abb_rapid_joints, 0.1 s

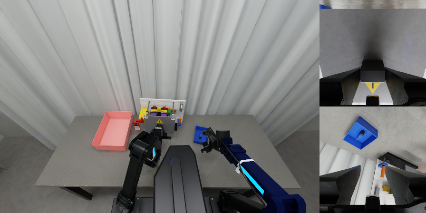R joints 4 64 40 -25 0 -22, 310 -223 243, 62 9 -78, -36 91 -19, 44. L joints -29 127 37 93 -23 1, 441 83 216, 99 -10 1, 10 100 0, 40. Camera -105 74 996, 70 1 -72, -1 -100 -1
T_ROB_R: MoveAbsJ [4.0,63.9,40.0,-24.9,0.1,-22.0], vmax, fine, tool0;
T_ROB_R: g_MoveTo 44.4;
T_ROB_L: MoveAbsJ [-29.4,127.1,36.7,92.6,-22.9,1.1], vmax, fine, tool0;
T_ROB_L: g_MoveTo 40.0;

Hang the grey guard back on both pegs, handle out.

T_ROB_R: g_MoveTo 45.2;
T_ROB_L: MoveAbsJ [-28.5,127.6,39.2,90.5,-22.0,1.2], vmax, fine, tool0;
T_ROB_L: g_MoveTo 0.0;
